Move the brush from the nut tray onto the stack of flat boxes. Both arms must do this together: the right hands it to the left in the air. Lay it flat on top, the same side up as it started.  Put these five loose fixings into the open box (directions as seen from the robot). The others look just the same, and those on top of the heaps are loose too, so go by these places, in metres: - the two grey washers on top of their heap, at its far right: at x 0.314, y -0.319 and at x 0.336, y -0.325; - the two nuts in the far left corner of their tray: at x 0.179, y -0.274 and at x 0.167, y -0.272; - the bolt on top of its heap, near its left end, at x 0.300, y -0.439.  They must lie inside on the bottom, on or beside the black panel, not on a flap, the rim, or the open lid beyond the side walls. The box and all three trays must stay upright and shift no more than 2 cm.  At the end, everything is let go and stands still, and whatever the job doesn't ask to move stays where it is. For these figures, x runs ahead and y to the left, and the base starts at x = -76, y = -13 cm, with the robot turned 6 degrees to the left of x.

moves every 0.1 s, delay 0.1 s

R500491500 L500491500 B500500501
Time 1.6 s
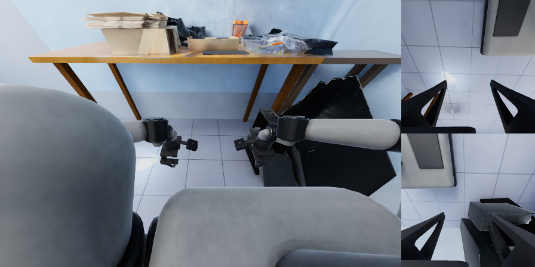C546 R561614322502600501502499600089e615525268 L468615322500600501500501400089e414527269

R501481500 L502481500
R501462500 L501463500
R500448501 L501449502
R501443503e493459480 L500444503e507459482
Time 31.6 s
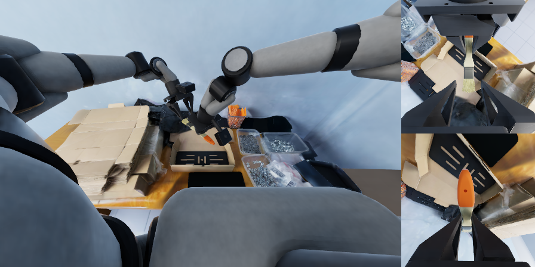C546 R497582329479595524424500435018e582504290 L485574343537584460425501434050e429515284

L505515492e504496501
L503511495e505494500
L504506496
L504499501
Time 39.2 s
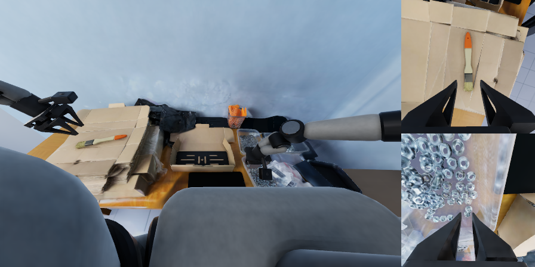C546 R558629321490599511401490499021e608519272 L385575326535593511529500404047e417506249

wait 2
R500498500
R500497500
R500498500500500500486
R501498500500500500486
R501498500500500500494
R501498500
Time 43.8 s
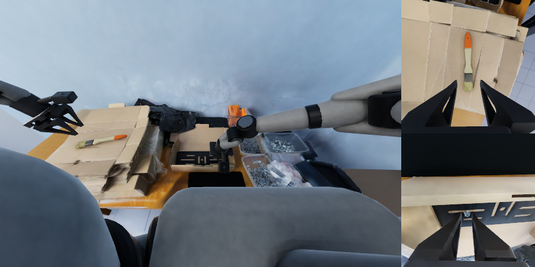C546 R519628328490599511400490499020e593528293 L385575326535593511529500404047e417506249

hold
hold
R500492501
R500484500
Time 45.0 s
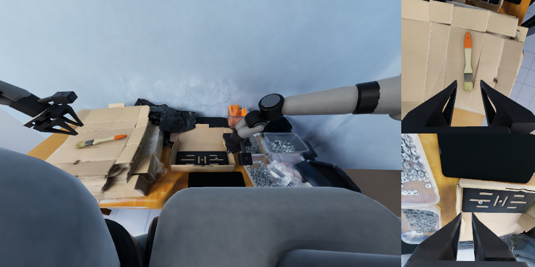C546 R535610322489599503401490488020e601514280 L385575326535593511529500404047e417506249

R555503488498495499500
R550510491498496499500
R531525494498496500500
R514537495498497500500
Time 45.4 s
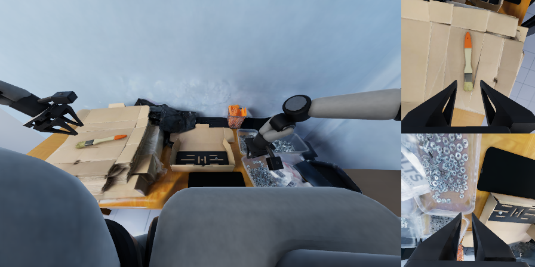C546 R556613318490599500403490480020e606513271 L385575326535593511529500404047e417506249

R502534495
R497524497
R498511500
R500503500
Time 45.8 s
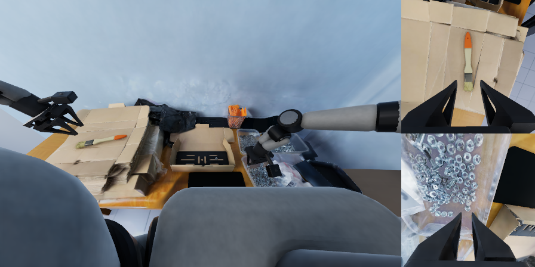C546 R558624317490599498403490478020e607519274 L385575326535593511529500404047e417506249

hold
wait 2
R498503501
R497507500
R497508499
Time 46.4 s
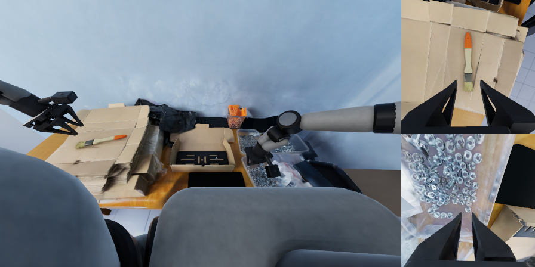C546 R558625317490599498403490478020e607519274 L385575326535593511529500404047e417506249

R499508498
R500506500
R500506500
R500504500
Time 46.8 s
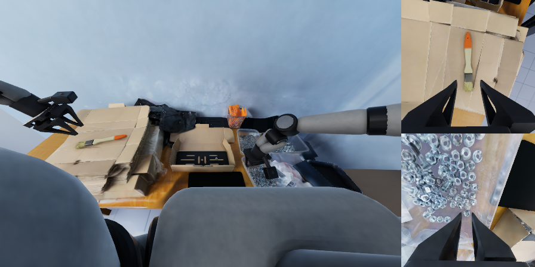C546 R557628317490599498403490478020e607521275 L385575326535593511529500404047e417506249

hold
hold
hold
R500500500500499500488
R500500500500499500488
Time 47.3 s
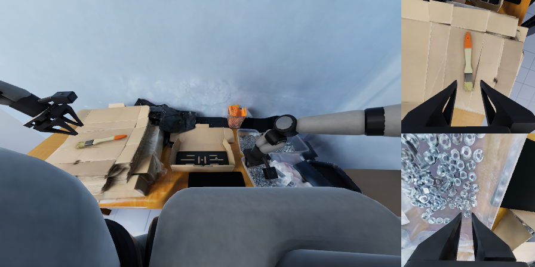C546 R557629317490599498403490478016e606522276 L385575326535593511529500404047e417506249

R498499499499500500494
R497499498
R498499499
R498499499
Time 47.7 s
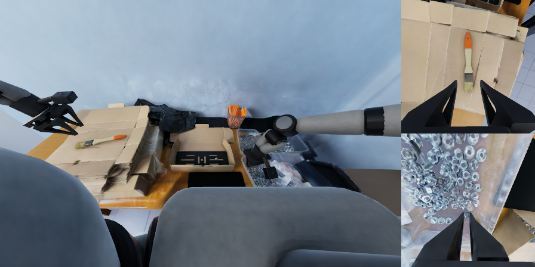C546 R558629317490600498403490478011e606522276 L385575326535593511529500404047e417506249

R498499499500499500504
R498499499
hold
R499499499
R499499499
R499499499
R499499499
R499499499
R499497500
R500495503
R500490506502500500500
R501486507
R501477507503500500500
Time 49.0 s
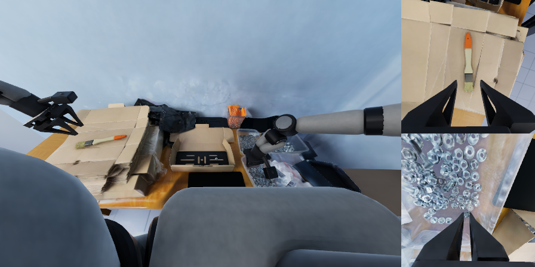C546 R558629318490600498403490477011e606521276 L385575326535593511529500404047e417506249

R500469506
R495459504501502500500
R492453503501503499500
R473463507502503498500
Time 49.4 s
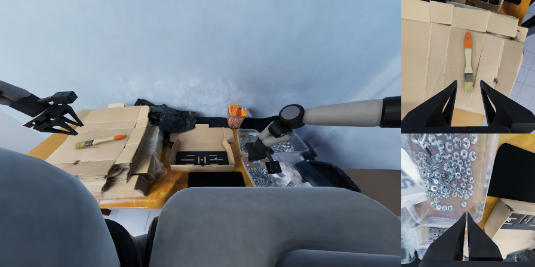C546 R556617318489599499403489480003e606516273 L385575326535593511529500404047e417506249

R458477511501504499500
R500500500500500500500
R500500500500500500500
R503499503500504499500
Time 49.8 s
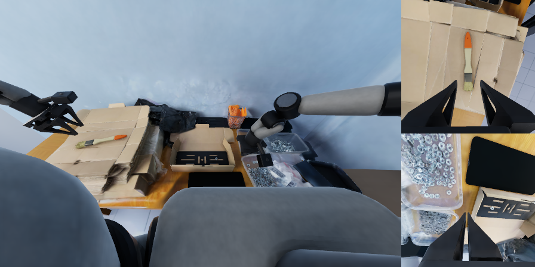C546 R548611321489599500402489482003e604513274 L385574325535593511529500404047e417506249

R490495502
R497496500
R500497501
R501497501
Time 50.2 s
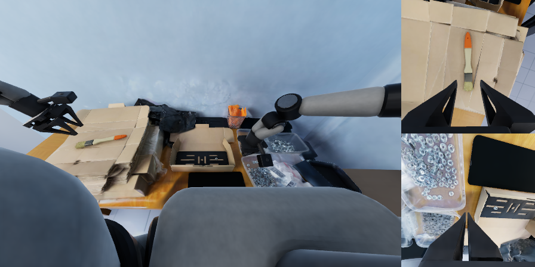C546 R547611321489599500402489484003e604513274 L385574325535593511529500404047e417506249

R507504499500499499506
R513511497499498499506
R523523493498495499514
R530531491498494498512
R524530491498497498509
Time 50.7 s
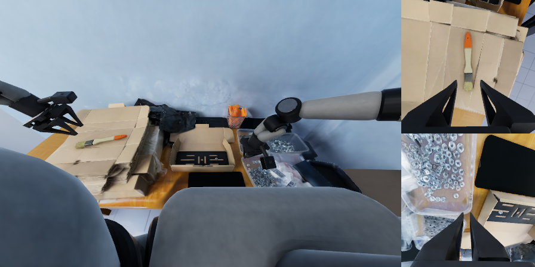C546 R553616320490600500403490479015e605515274 L385574325535593511529500404047e417506249

R512523494
R503512498
R502505499
hold
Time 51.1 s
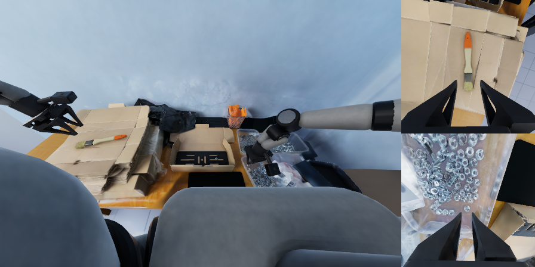C546 R558624318492600498403491478020e606519275 L385574325535593511529500404047e417506249

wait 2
R500505499499499501500
R499510499
R500510499
R499507499
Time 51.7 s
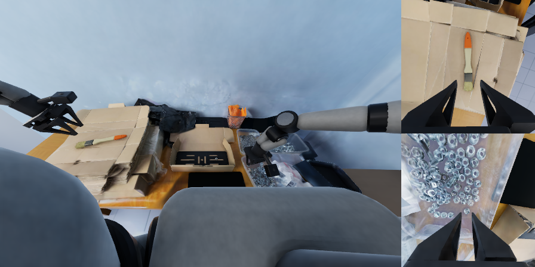C546 R558627318491600497403490477020e606520276 L385574325535593511529500404047e417506249

R500505500
R500506500
R500503500
hold
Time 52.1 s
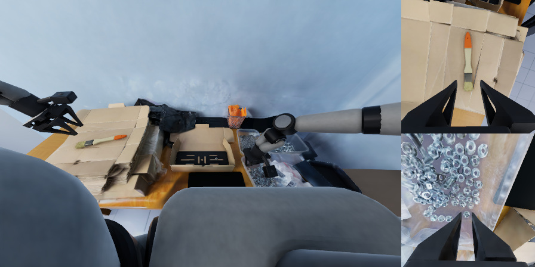C546 R558629318491600498403490477020e606522277 L385574325535593511529500404047e417506249

hold
hold
R500501499500500500487
R500501499500500500487
R499500498499500500493
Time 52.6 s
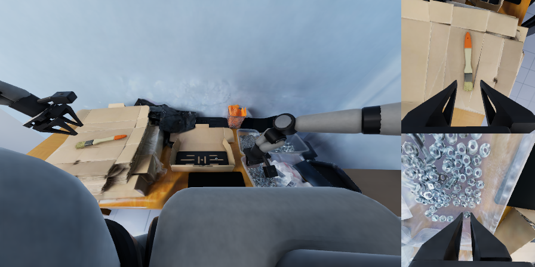C546 R558629319491600498403491477013e606522277 L385574325535593511529500404047e417506249

R498500498
R499500498
hold
R499500498500500500504
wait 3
R500498501
R500496502
R499490505502500500500
R499484508
R500474507502500500500
R501466505502501500500
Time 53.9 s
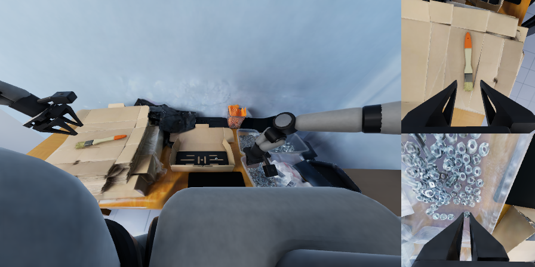C546 R558627319491600498403490477011e606520276 L385574325535593511529500404047e417506249

R495458504502502499500
R490455503502503498500
R469465508502503499490
R455479511501504499504
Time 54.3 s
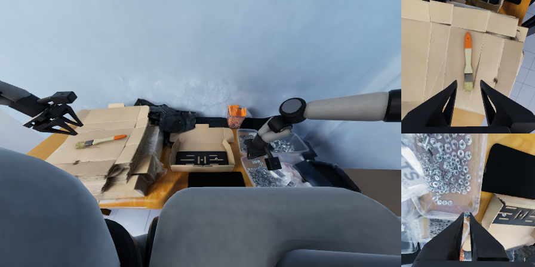C546 R554613320490600499402490481011e605514274 L385574325535593511529500404047e417506249

R442490512500504500500
R439494511500504499500
R438494512500505499500
R439495511500505499500
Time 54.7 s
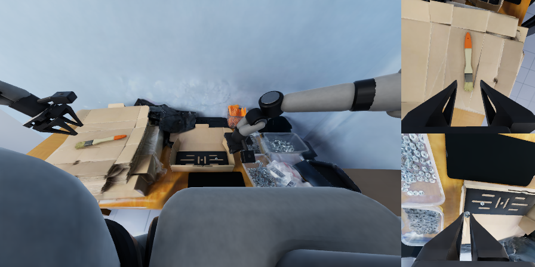C546 R531609324490599500401490488011e598515284 L385574325535593511529500404047e417506249

R449506509499504500500
R459517506499502500500
R479531502499503499500
R492539500
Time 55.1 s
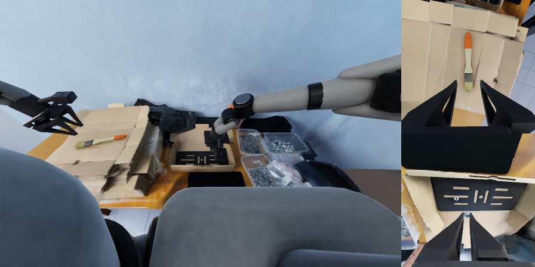C546 R511613328489599500401489494011e588522295 L385574325535593511529500404047e417506249

R500534498499501499500
R500523499
R499513500
R499510502
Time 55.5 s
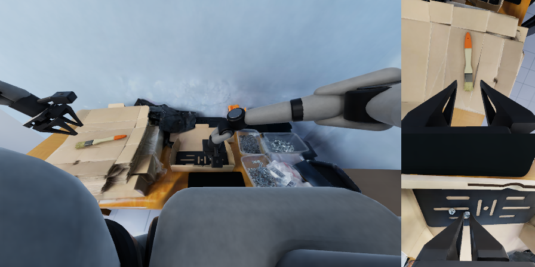C546 R511626328490600499401490496011e586529298 L385574325535593511529500404047e417506249

R500505502
R500501501e503504500
R501498501e503502499
hold
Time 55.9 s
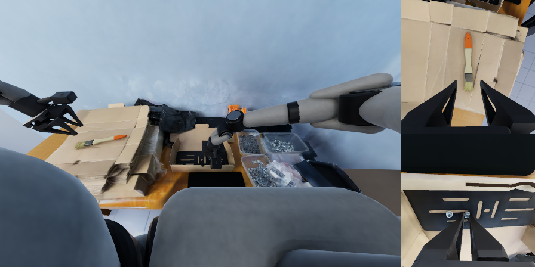C546 R510628328489599499401489496011e585531299 L385574325535593511529500404047e417506249

R502498500
R502498500
R502498500
R502498500
hold
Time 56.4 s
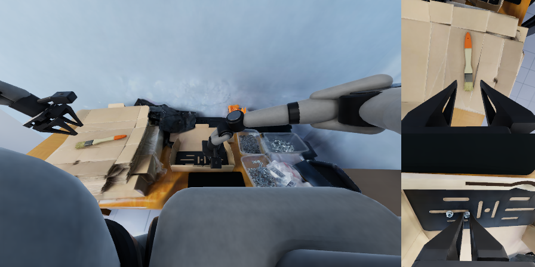C546 R511628328490599499401490496011e585532298 L385574325535593511529500404047e417506249

hold
R500499500500500500514
R500499500500500500509
R500499500500500500505
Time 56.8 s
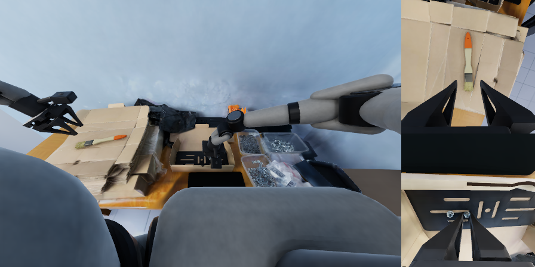C546 R511628328490599499401490496017e586532298 L385574325535593511529500404047e417506249

hold
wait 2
R500492500
R500485500
R499472501500502499500
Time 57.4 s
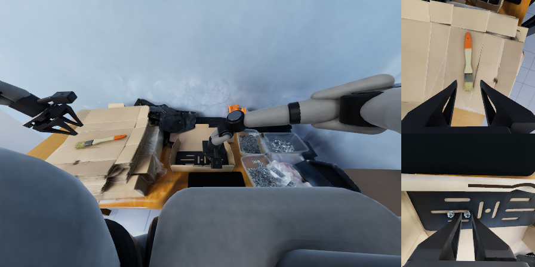C546 R511627327490600499401490496020e586531298 L385574325535593511529500404047e417506249

R498461503501503499500
R508458508501504500500
R519461512501505499500
R539476520500506498504
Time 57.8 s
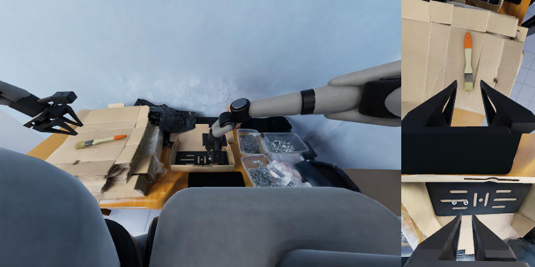C546 R513614328491600499400491500020e589524295 L385574325535593511529500404047e417506249

R550488525500507498500
R558496529500509498505
R559497530500510498500
R557497530501510499500
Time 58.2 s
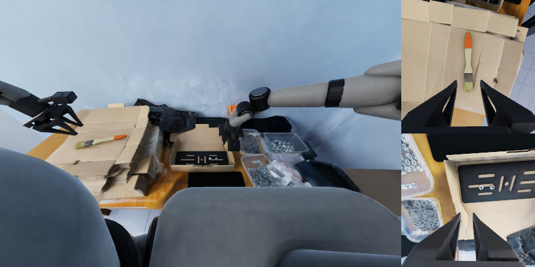C546 R533610337496600499400496508024e595519289 L385574325535593511529500404047e417506249

R556498529501510499500
R557499528500509499505
R557500528500509499505
R553504526500508500505
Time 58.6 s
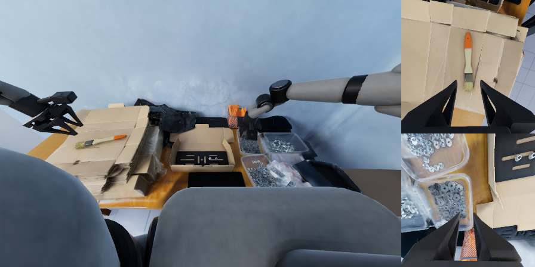C546 R556609349499600500402499520027e598519286 L385574325535593511529500404047e417506249

R548509522500507500500
R530524514499505500500
R514535507499503501500
R497534501e500523508
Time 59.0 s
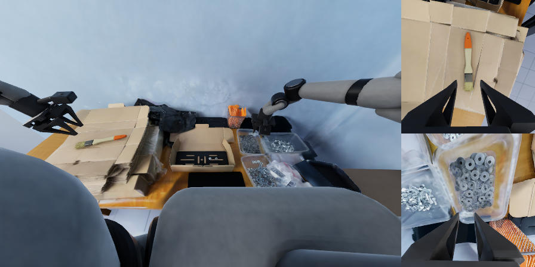C546 R576614357503600500405502530030e599523287 L385574325535593511529500404047e417506249

R494526500
R497512501
R496503502
R496499503
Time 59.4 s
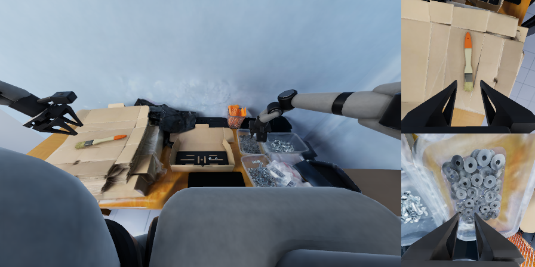C546 R575623356502600498404502529030e599529289 L385574325535593511529500404047e417506249

R497499503
R497499503
R497499503
R498499502
hold
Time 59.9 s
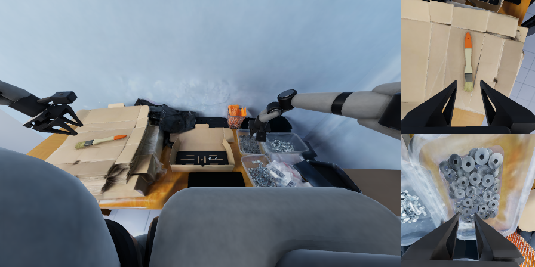C546 R574622357501600499404501529030e599529290 L385574325535593511529500404047e417506249

hold
hold
R500504500500501500500
R501510500
R501511499
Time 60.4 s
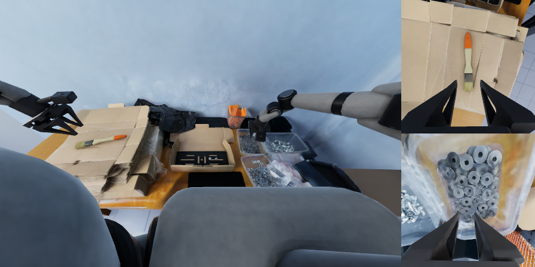C546 R574623357500600500405500530030e599530290 L385574325535593511529500404047e417506249

R501510499
R500506500
R500505500
R500503500
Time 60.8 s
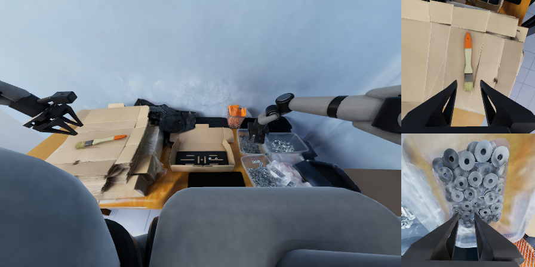C546 R574627357500600499405500530030e598532290 L385574325535593511529500404047e417506249

hold
hold
hold
hold
R501501499500500500482
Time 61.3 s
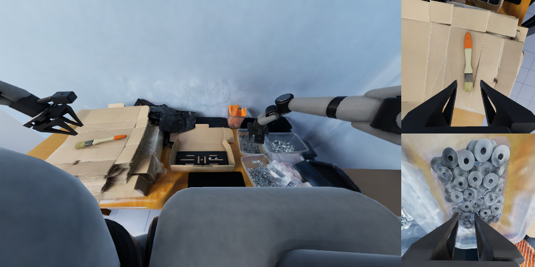C546 R574627357500600500405500530030e598532291 L385574325535593511529500404047e417506249

R501501499500500500482
R501501499500500499490
R500500499500500500494
R500500499500500500494
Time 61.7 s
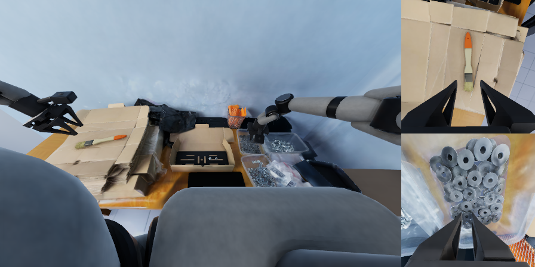C546 R574627358500600500405500530019e598532291 L385574325535593511529500404047e417506249

R500500499500500500494
R500500499500500500504
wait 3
R500497501
R500495503501500499500
R501489506502500499500
R502484510503500499500
R501474507
R501464506
R492456499502498499500
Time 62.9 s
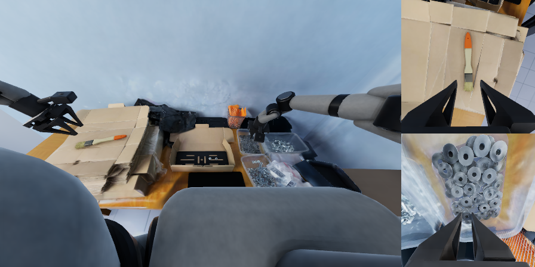C546 R575623359501600502405500531019e599530290 L385574325535593511529500404047e417506249

R483454493
R465468485
R453481482500499499500
R443490476499497500500
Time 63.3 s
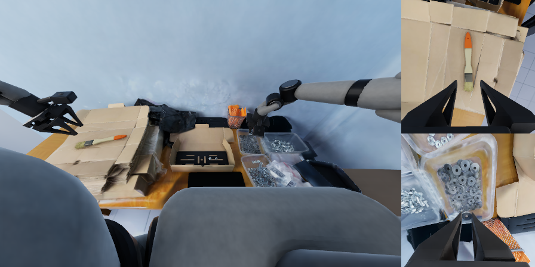C546 R565610355501600503405500530019e600522286 L385574325535593511529500404047e417506249

R440492476499496500500
R439491477500496500500
R440492477500497499500
R439493475499497499500
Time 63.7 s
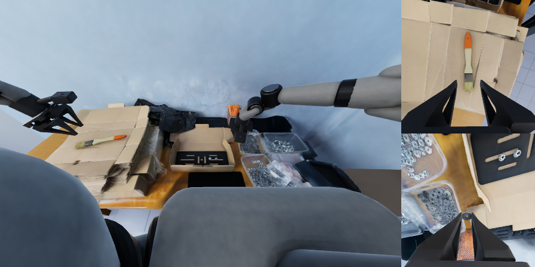C546 R542610345500600502404500527019e597520288 L385574325535593511529500404047e417506249

R439493475499496499500
R439493475500496500500
R439494474499496499500e477508519
R447503476499497499500e476513520
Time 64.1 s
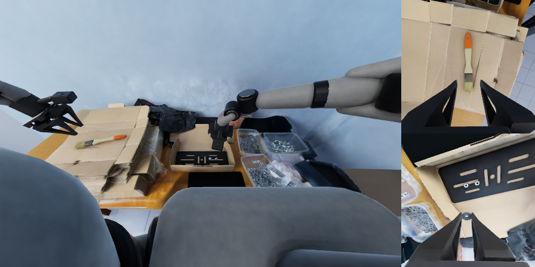C546 R518609336500600502403500525019e589522294 L385574325535593511529500404047e417506249

R454512479499497500500
R474529485498497500500
R489539493
R499535499
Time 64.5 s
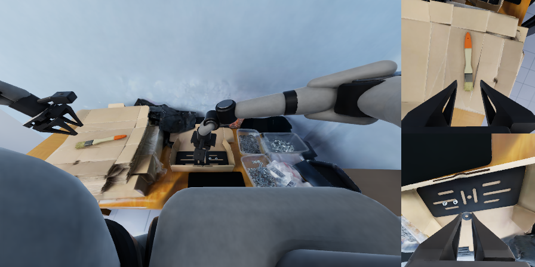C546 R502617329500600500402500520019e581528300 L385574325535593511529500404047e417506248

R499524500
R497513501
R498510502
R500505501
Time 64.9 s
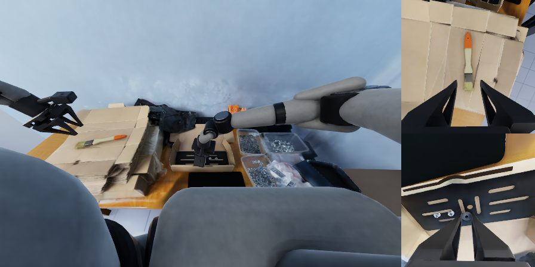C546 R502627329500600500402501521019e579534302 L385574325535593511529500404047e417506249

hold
R499498502
R499497502
R499497502
R500498502
R500498501
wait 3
R500499500500500500514
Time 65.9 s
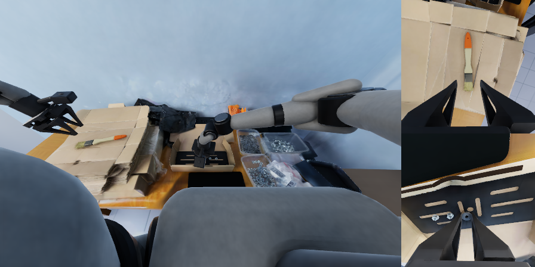C546 R503628329500600499402501521019e579535302 L385574325535593511529500404047e417506249

R500499500500500500510
R500498500500500500506
R500499500
hold
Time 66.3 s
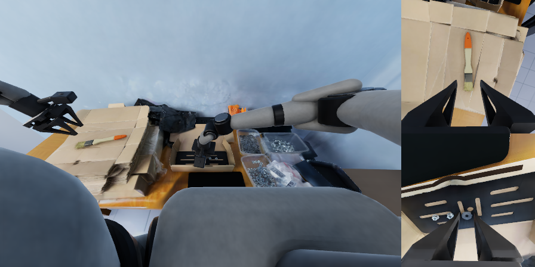C546 R503628329500600499402501521028e579535302 L385574325535593511529500404047e417506249

hold
R500492500
R499486500
R500476499
R501468499
R510462502
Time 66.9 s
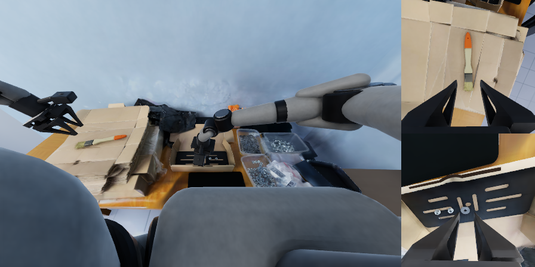C546 R502622329499600500402499521028e580532301 L385574325535593511529500404047e417506248

R517461505
R536475511500500498500
R549488515
R559497518
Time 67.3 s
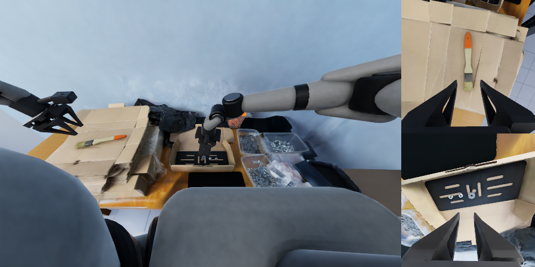C546 R509609331500600500402500519028e586524297 L385574325535593511529500404047e417506249

R560498521500501499500
R562499523
R561498522
R561499521501500500500
